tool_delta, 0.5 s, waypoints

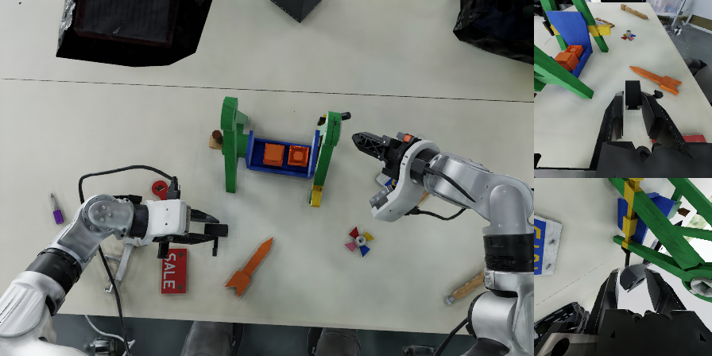R 148 706 229, -53 66 53, -77 -63 2, 33. L -86 789 109, 87 49 -4, -5 0 -100, 20. Camera 834, 0 97 24, 100 0 0

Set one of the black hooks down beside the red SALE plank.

R500500500500500500501 L484500509501499501480
